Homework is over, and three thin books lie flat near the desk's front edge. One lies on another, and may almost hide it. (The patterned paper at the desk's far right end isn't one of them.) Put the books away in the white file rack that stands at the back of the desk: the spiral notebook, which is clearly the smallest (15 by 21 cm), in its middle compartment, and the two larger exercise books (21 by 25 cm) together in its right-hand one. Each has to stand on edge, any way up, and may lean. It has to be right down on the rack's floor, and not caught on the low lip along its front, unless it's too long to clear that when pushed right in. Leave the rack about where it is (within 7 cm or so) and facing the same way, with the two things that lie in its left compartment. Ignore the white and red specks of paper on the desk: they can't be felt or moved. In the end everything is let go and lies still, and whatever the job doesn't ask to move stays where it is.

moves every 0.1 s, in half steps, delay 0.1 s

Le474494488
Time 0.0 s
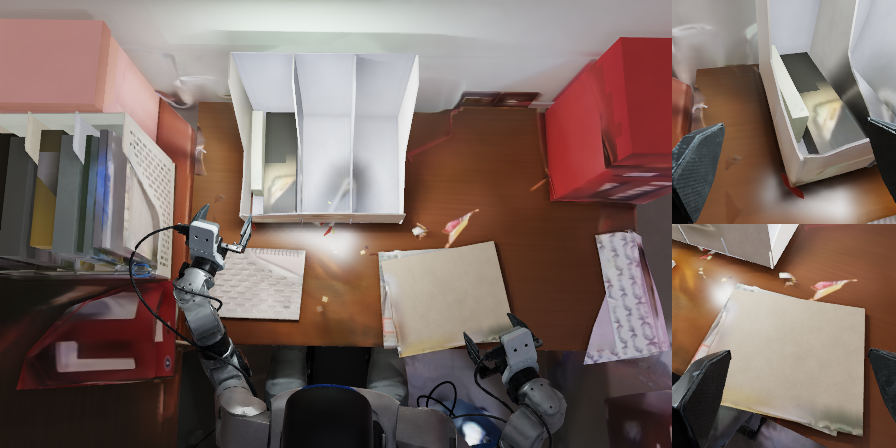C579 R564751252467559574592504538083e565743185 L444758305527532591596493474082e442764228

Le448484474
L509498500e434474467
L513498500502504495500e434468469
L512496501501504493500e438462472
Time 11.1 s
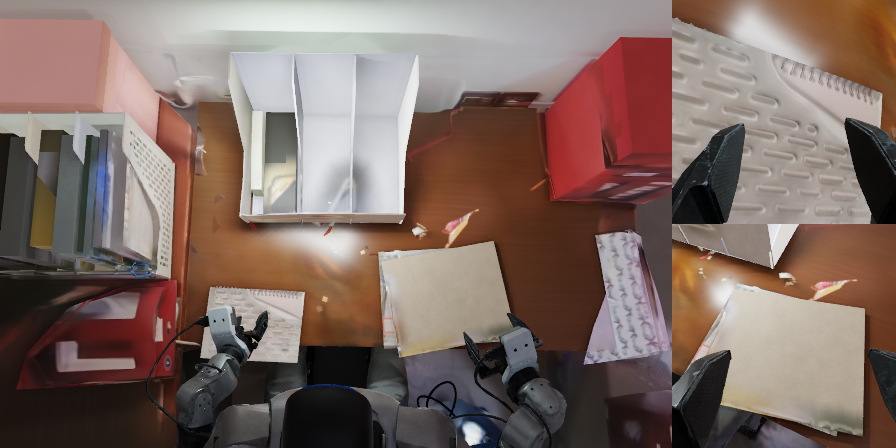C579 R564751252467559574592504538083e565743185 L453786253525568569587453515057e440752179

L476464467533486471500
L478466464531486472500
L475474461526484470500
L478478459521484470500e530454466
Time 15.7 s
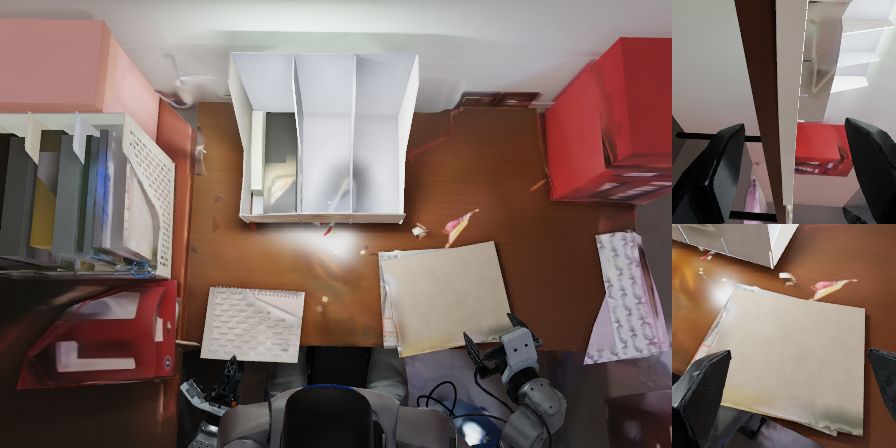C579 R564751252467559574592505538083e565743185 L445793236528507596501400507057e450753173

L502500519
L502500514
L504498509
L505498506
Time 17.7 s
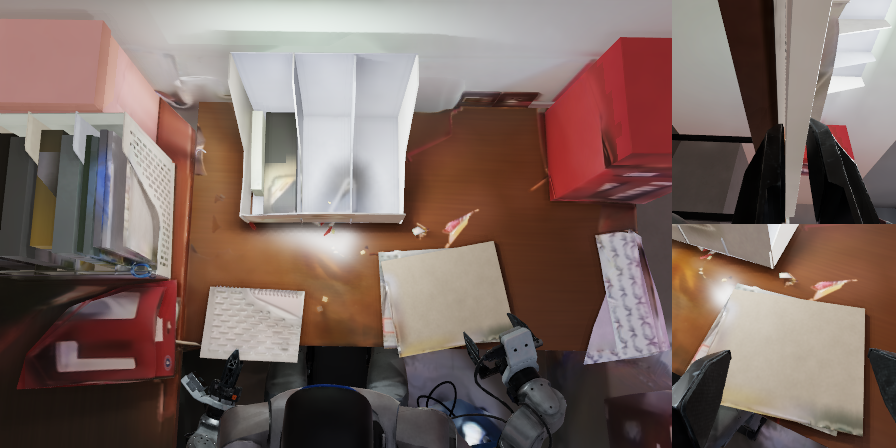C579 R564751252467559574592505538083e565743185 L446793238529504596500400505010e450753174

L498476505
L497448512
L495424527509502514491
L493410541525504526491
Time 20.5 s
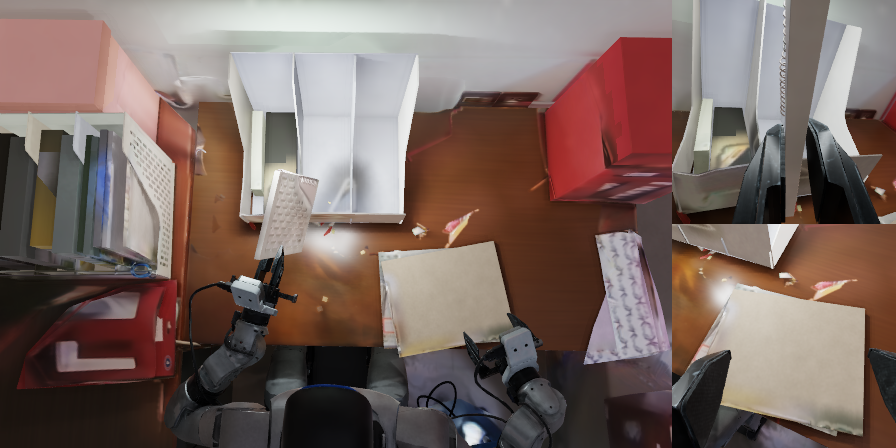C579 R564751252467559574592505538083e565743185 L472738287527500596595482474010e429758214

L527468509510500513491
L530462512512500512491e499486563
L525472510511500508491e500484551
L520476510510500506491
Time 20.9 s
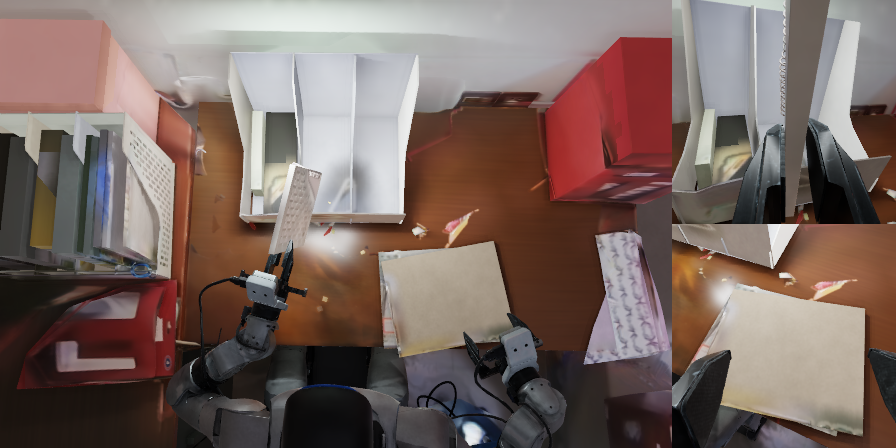C579 R564751252467559574592505538083e565743185 L476735288526500596596490474010e429757222

L514476511509498505491
L512472512510498506491
L512472512509500505491
L512474512509500505491
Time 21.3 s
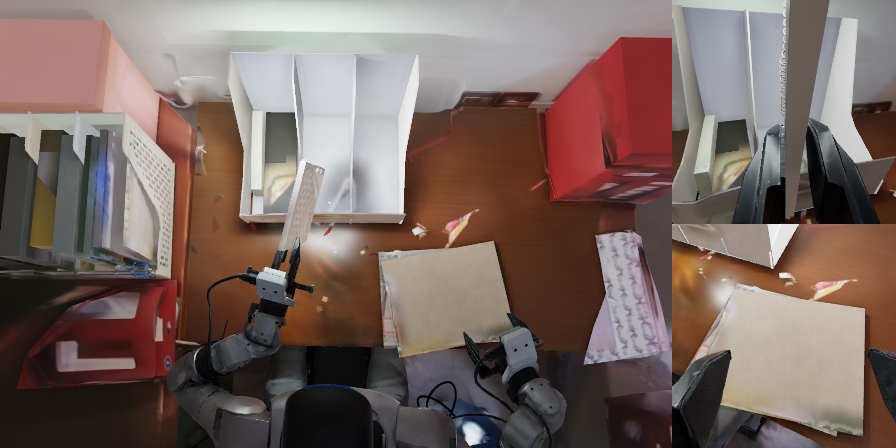C579 R564751252467559574592505538083e565743185 L479735290526500597597495474010e430756227

L508476507508500503491
L504476505509500500491
L504476503508500498491
L502474504509500496491
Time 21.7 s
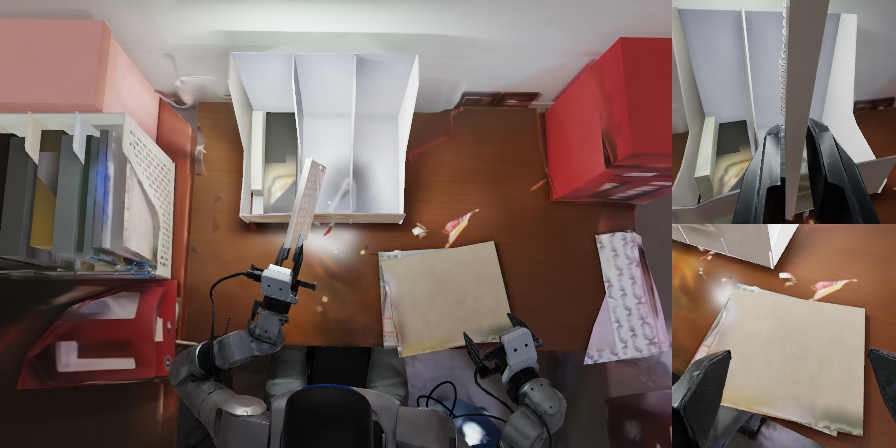C579 R564751252467559574592505538083e565743185 L479735291525501597597497475010e431756229

L502474504509500496491
L501474502509500496491
L501478502510500498491e494492507
L498484501506500499491e493492503
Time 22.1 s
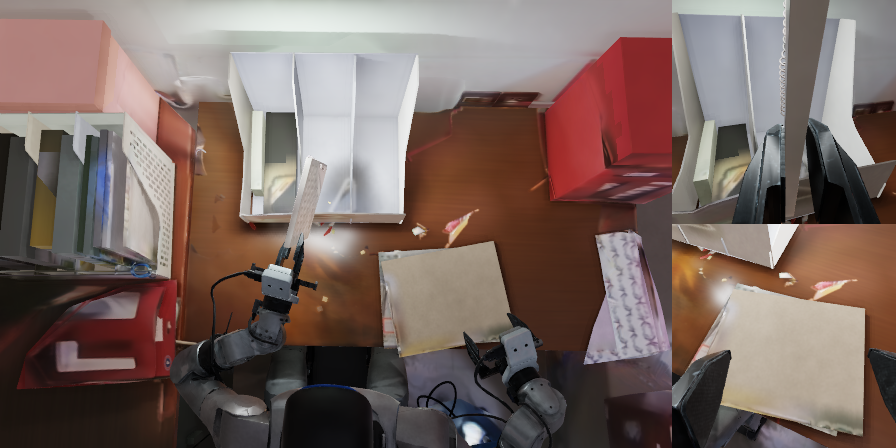C579 R564751252467559574592505538083e565743185 L479733291525499597597496475010e431755230

L500490500
hold
hold
hold
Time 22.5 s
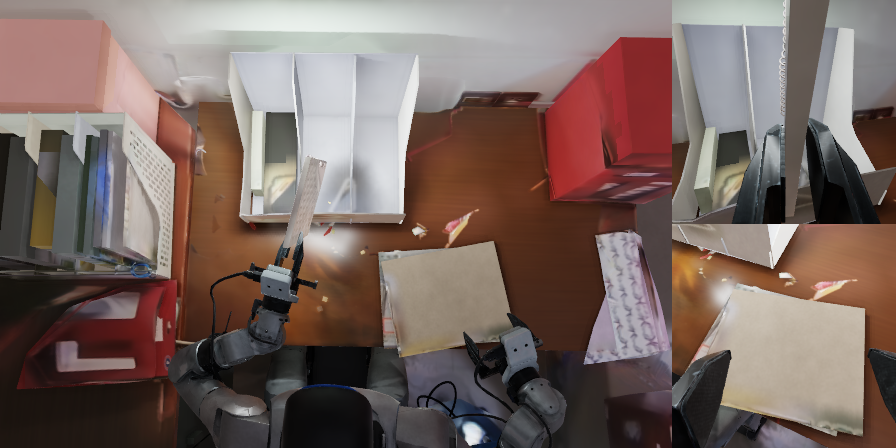C579 R564751252467559574592505538083e565743185 L479732291525497597597497475010e432755232

L507500530495488498491
L516500557488476494491
L515508550486480498491
L512522554481478502491
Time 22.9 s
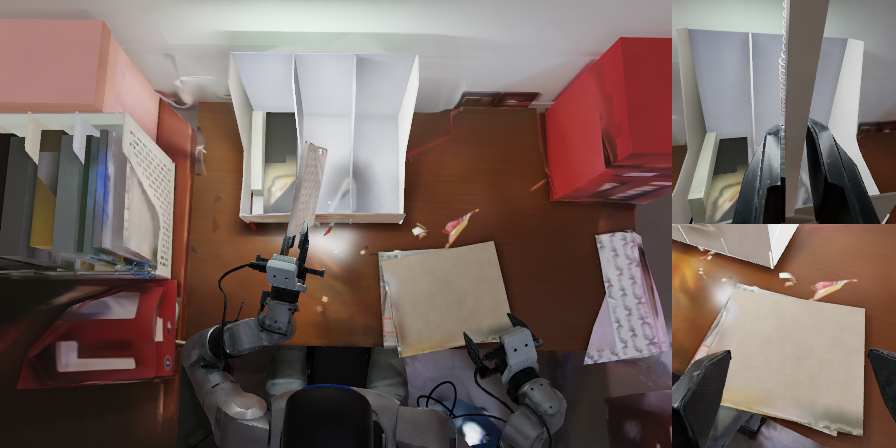C579 R564751252467559574592505538083e565743185 L482729298517498599598492483010e438754239

L513516565480474501491
L517510563484476499491
L503520567485482501491
L498522574489488501491
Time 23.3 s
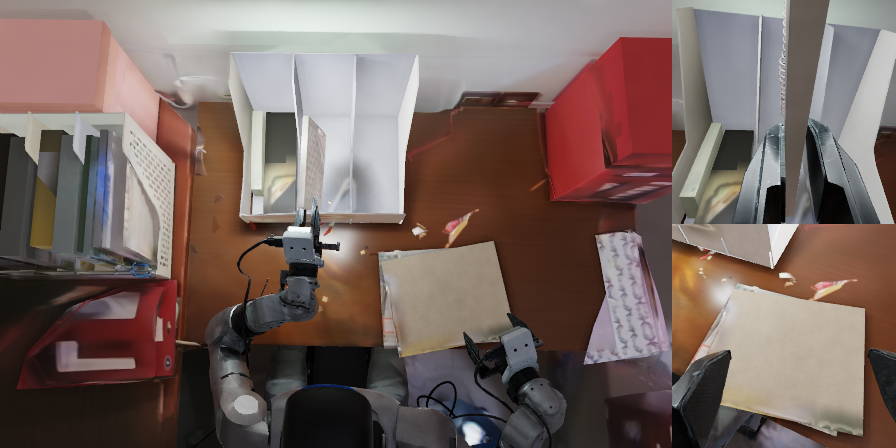C579 R564751252467559574592505538083e565743185 L484732310503509600599490498010e448752247

L493524579490494498491
L492532577492498497491
L493524550
L493530541496498500491
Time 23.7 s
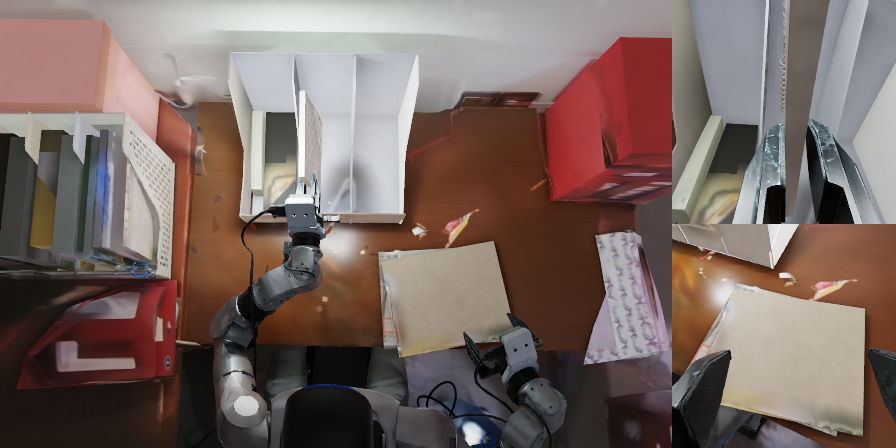C579 R564751252467559574592505538083e565743185 L482739321501516599599489501010e450751249

L499540540496502500491
L498554547494502501491
L498534534
L498540528496502502491
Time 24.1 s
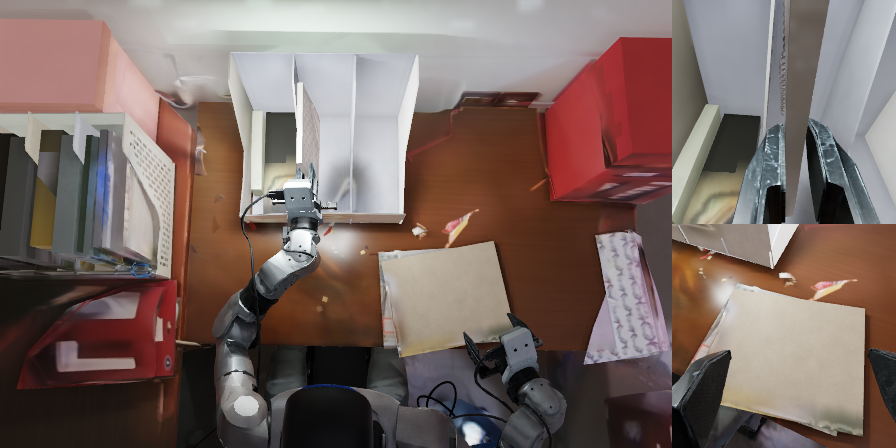C579 R564751252467559574592505538083e565743185 L481748327501521598599489502010e451751249

L500542524496502500491
L501548521494502501491
L502542519495502503491
L502526514
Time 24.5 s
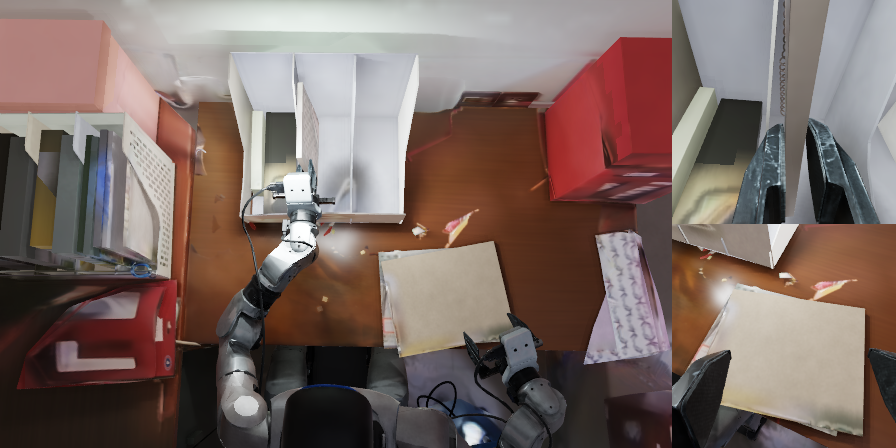C579 R564751252467559574592505538083e565743185 L481758331501527596599489502010e452752249

L504520509
L504512505
L505510502
L505508502
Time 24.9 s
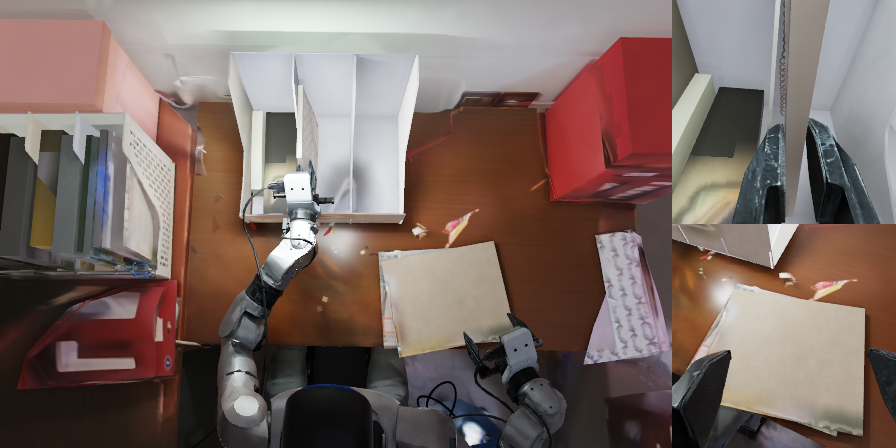C579 R564751252467559574592505538083e565743185 L481762332502527596599489502010e453752249

L505506502
L505506502
L504510500
L506510499
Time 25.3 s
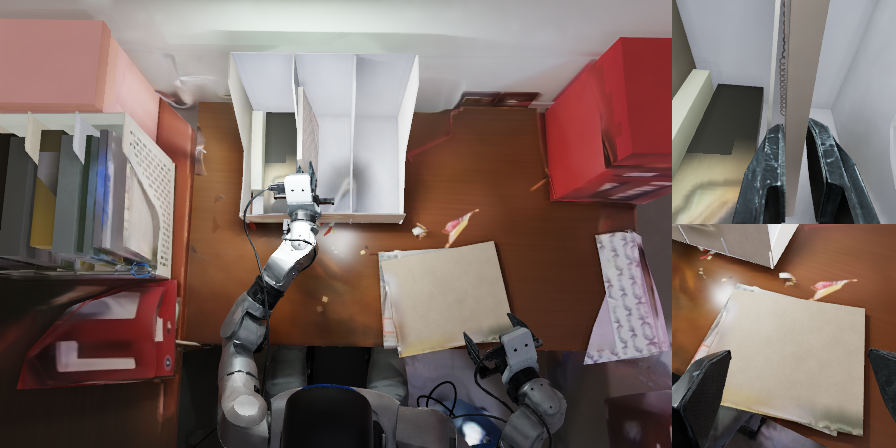C579 R564751252467559574592505538083e565743185 L481763332502525597599488501010e454753248

L504508500
L504506498
L505506497
L505506497
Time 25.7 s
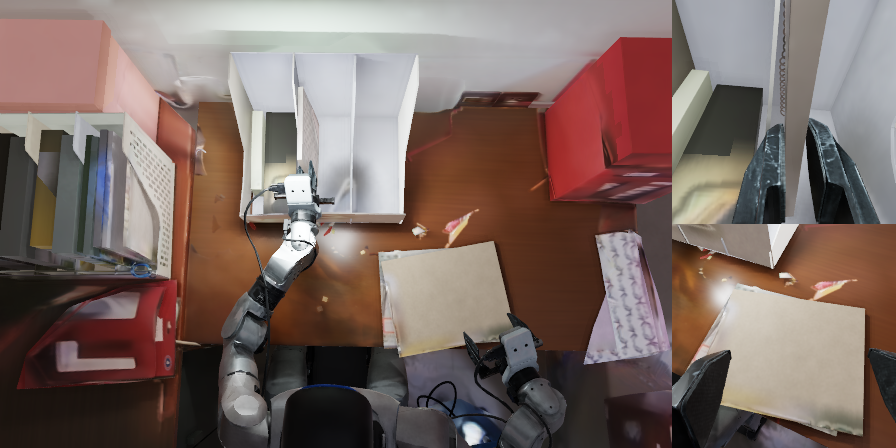C579 R564751252467559574592505538083e565743185 L481763332502525597599488501010e454753248

L505506497
L504506498
L504504498
L504504498
L502504499
L502504499
L502504499
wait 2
R495506509497502499500 L501502497497502499536
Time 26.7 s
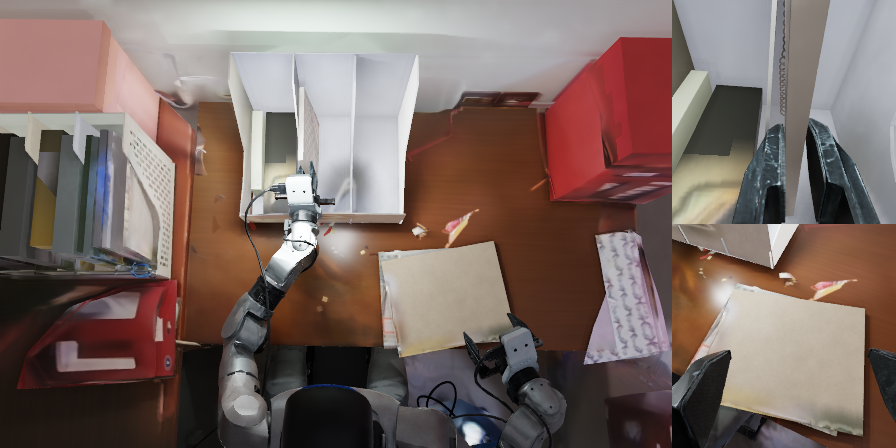C579 R564751252467559574592505538083e565743186 L481764332502524597599489501010e454753248

R491514518494502496500 L501500497497502499536
R486520522489502496500 L499490498503500496527
R486522522489502496500 L498484501505498497508
R488520517490504498500 L496484500505498497500
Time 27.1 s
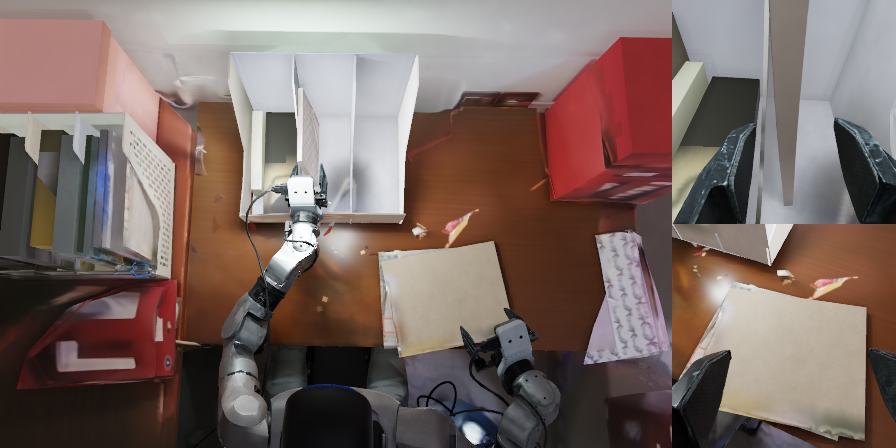C579 R563754256469562572593504536083e567744189 L482765331503527596599490499045e454754248

R486520518490504498500 L494484496
R485522520489504496500e516492524 L497482493
R483522521489502496500e516490525 L495484489
R481524520488500499500 L497484488
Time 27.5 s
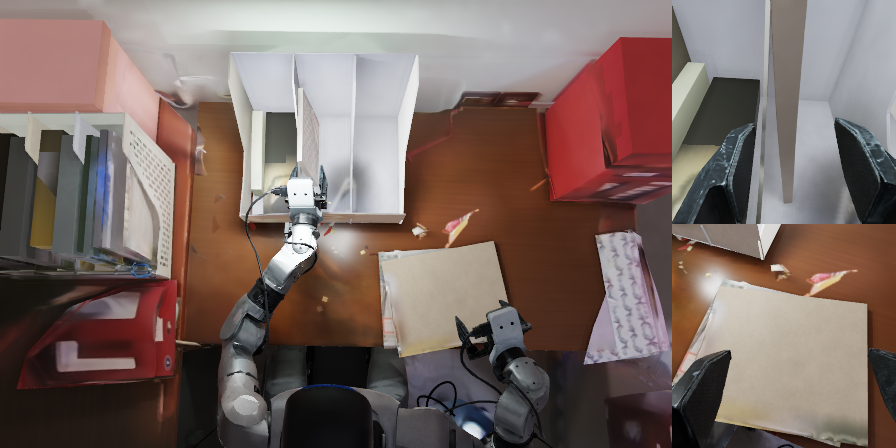C579 R561757260473567569594503533083e569744195 L482765330503527596599490500045e453754247

R484524523488502499500 L497482488
R486524522488504497500 L497482488
R487526519488504497500 L496484486
R486526518488504497500 L496484482
